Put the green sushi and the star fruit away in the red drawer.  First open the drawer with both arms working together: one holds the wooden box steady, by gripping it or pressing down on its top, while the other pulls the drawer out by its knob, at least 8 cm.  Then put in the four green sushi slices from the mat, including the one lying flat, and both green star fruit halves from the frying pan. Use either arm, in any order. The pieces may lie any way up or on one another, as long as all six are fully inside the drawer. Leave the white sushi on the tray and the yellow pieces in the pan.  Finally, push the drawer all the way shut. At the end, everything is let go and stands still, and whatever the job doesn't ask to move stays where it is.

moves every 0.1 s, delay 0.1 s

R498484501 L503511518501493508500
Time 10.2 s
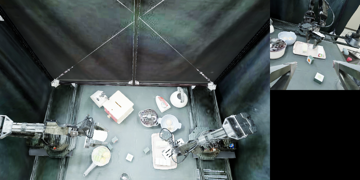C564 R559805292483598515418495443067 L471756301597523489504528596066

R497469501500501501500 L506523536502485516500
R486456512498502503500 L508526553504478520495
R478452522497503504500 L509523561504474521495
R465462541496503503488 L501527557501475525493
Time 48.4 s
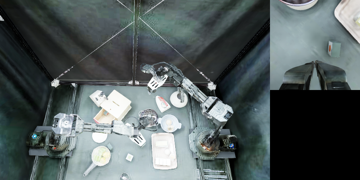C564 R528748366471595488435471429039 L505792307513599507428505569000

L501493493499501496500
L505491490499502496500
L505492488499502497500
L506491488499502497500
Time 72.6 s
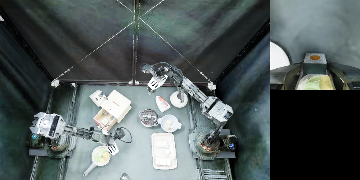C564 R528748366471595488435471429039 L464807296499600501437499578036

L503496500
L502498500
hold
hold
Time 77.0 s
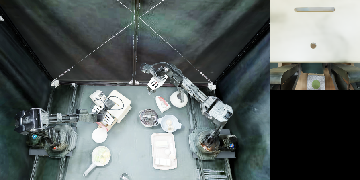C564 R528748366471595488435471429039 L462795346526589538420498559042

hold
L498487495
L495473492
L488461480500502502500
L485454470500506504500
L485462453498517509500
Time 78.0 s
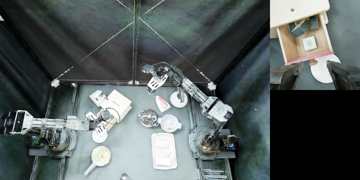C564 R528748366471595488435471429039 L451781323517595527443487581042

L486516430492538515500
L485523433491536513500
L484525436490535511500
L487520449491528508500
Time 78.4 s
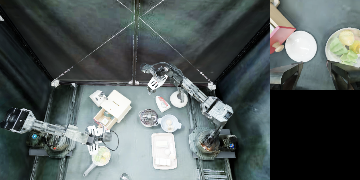C564 R528748366471595488435471429039 L447786299510599511487490599042

L489516461493521507500
L494508474495513503500
L498502483496509501500
L500499490497505500500
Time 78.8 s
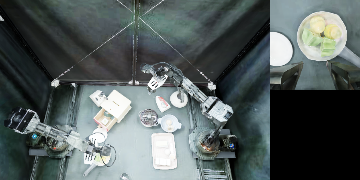C564 R528748366471595488435471429039 L445791287505600501512498599042

L500499495
L501499496
L501499497
L501499497
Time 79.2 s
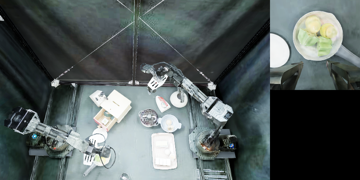C564 R528748366471595488435471429039 L444791285505600500514500599042

L501499497
L501499498
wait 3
L508506489500500499500
L515512479499501498500
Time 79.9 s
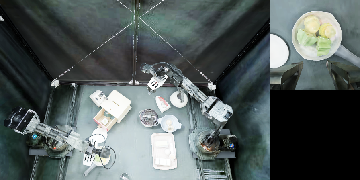C564 R528748366471595488435471429039 L445791285505600499515500599042

L513525481
L506535490500499500500
L499534499
L493529504501498503500
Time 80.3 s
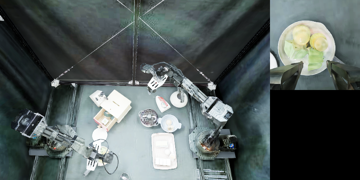C564 R528748366471595488435471429039 L449800279506600498516501599042

L492520505501499503500
L492514505502499504500
L496504503501499502500
L498497502500499500500
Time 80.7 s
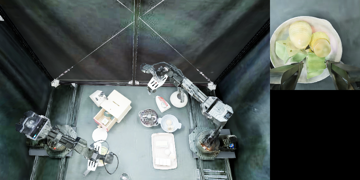C564 R528748366471595488435471429039 L447806279504600499516500599042

L499496501500499500460
L500497502500499499460
L500498502500499499470
L501497501500499499471
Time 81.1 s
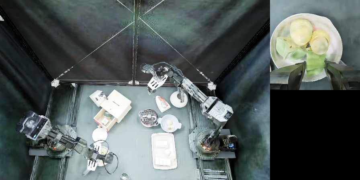C564 R528748366471595488435471429039 L447806280503600500516500599029

L500497501500499499472
L500497501
hold
hold
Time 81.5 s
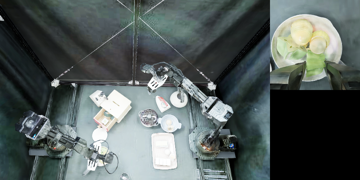C564 R528748366471595488435471429039 L447805280504600500515500599029

hold
L499501501
L499501501
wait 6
L501485500
L502470501
L502456514501493502490
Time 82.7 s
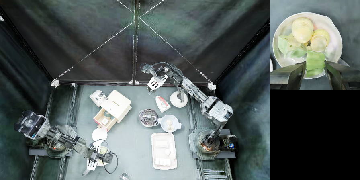C564 R528748366471595488435471429039 L446803280503600500515499599029

L502451526502487505490
L504457548504475508490
L508463561506468508490
L510469567508464508490
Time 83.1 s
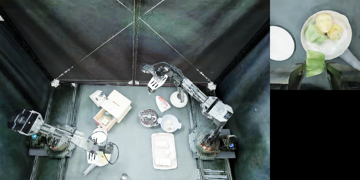C564 R528748366471595488435471429039 L445789291494600504496496600029

L512472567509465508490
L513472566510466507490
L514471566512466506490
L516472565513468503490
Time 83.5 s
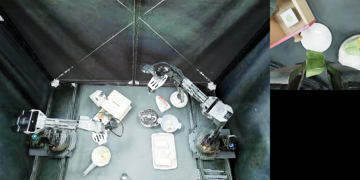C564 R528748366471595488435471429039 L447779314482598509455483588029

L518473563513470501490
L520487553511477498490
L519500543510483496490
L511523527507490497490
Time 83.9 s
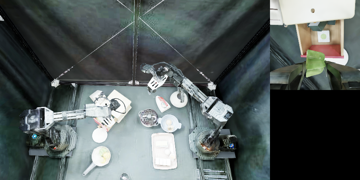C564 R528748366471595488435471429039 L452773333476596516429472564029

L503539514504496497490
L494547506501499500490
L490548503
L488539502500499502490
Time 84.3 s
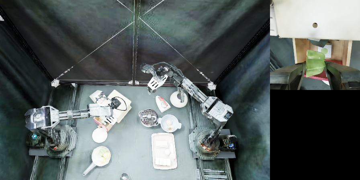C564 R528748366471595488435471429039 L453786338478596518424472559029

L488530501500499503490
L490519501500499503490
L492513501500499503490
L496504503501499501514
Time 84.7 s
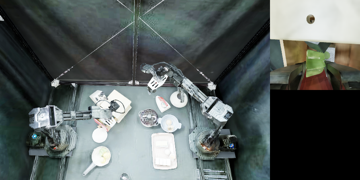C564 R528748366471595488435471429039 L450796337476595518425470559029

L500498504501499500508
L501497503501499499506
L501497504
L501497503
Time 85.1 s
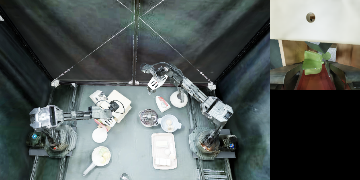C564 R528748366471595488435471429039 L449796337475595518425469559037

L501497503
L500497503
L501497503
L501497502
L501498502
L501498501
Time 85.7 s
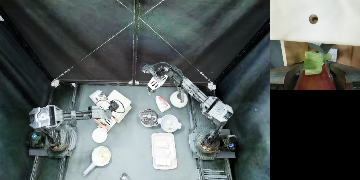C564 R528748366471595488435471429039 L449796338475595518425469558037

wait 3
L504484500
L507469501
L508458493500504498500
L509454486500509497500
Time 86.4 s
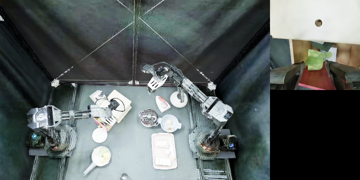C564 R528748366471595488435471429039 L450789339476595519424470557037

L508468468499522495500
L508484454499534493500
L502497441500544492500
L498503435502549492500
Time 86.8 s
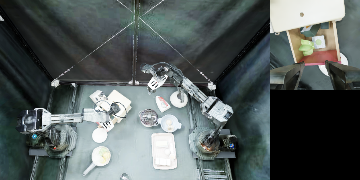C564 R528748366471595488435471429039 L453779329489597524440475576037

L493509434505550494506
L491513435508551496506
L488521439512550499506
L487528443515549501500
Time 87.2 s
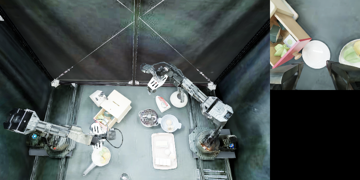C564 R528748366471595488435471429039 L453780307514595530491472595042

L486530449519546503500
L488530454521543502500
L490526466520534502505
L493522476518527502505
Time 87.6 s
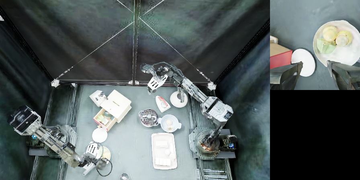C564 R528748366471595488435471429039 L452787288532588536539453579045

L497513487513516501500
L500507492508510500500
L500505497504505501500
L499505499503502501500
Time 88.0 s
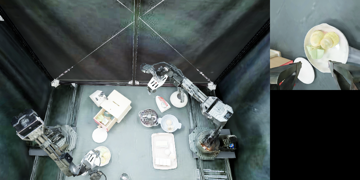C564 R528748366471595488435471429039 L452790283540583540552444564048

L498505500
L498505500
L498504499
L497504499
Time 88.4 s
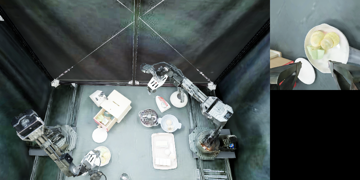C564 R528748366471595488435471429039 L452790283540582541552443563048

L498503500
L499502501
hold
hold
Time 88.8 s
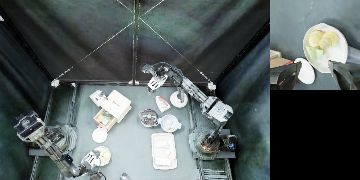C564 R528748366471595488435471429039 L452791282540582541553443562048

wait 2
L505516503498502500500
L510530506495504500500
L511534513497503500500
L509529519500500501500
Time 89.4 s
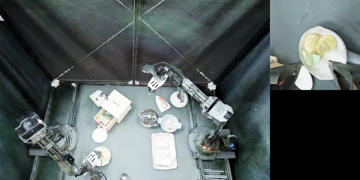C564 R528748366471595488435471429039 L454797283542583537555444562048

L506519517502499501500
L503513514503498501500
L502503508502498500500
L502496503500499499500
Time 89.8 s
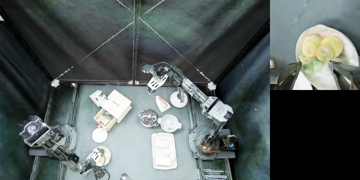C564 R528748366471595488435471429039 L456803287541582539556443561048

L501495502499499499460
L501496502499499499460
L501497502500499500465
L501498502500499500474
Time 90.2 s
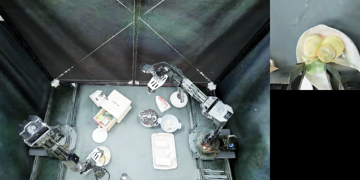C564 R528748366471595488435471429039 L457803287541582539555443561027

L500498502500499500474
L501498501499499499474
L501498502
L501498501
hold
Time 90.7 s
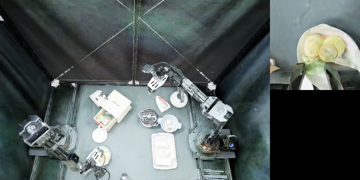C564 R528748366471595488435471429039 L457802287541582539555443561026

hold
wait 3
L501485500
L503469500
L504457510500506504490
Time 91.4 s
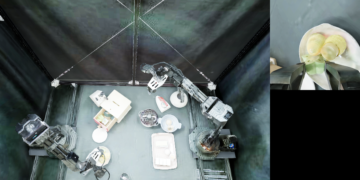C564 R528748366471595488435471429039 L457799288541582539555443561026

L504454520500512508490
L504460529499517511490
L503467531499520513490
L503472531498523513490
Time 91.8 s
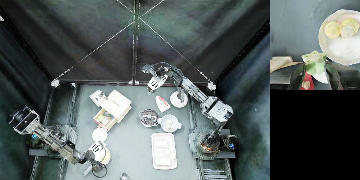C564 R528748366471595488435471429039 L457785296538586534571449548026

L502475531498525514490
L501478532498525513490
L500480531497525512490
L500485531496526513490
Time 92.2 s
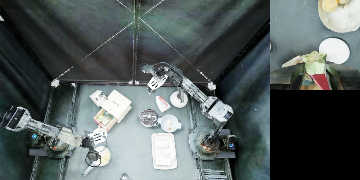C564 R528748366471595488435471429039 L457777308531592523591464520026

L500489531495527514490
L501491532494529512490
L501491533492530511490
L505493535491532508490
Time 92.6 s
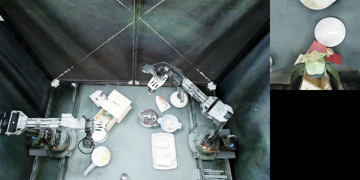C564 R528748366471595488435471429039 L456773319521597510597481484026

L509494537491534505490
L513511529493530502490
L514527521495524500490
L514540507497515499490
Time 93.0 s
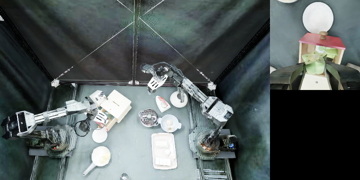C564 R528748366471595488435471429039 L458774331515599496584485448026

L510547500498507499490
L503545494498502501490
L498539492497501503490
L495528491497502504490
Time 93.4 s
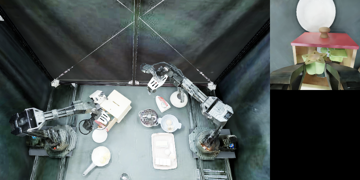C564 R528748366471595488435471429039 L461788332516598494579483441026

L495520492497502503490
L498509493498502501514
L501502495499502500508
L501500496499501500506
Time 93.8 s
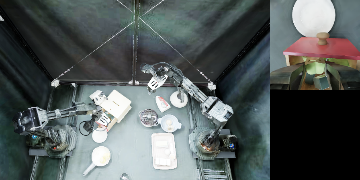C564 R528748366471595488435471429039 L460793331515599492579484441031

L501501496
L502500496
L502500496
L501501496
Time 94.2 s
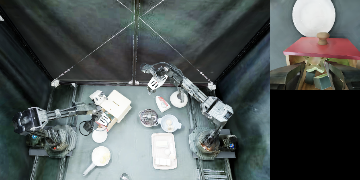C564 R528748366471595488435471429039 L460793331515599492579484441034

L502501496
L501501497
L501501498
hold
hold
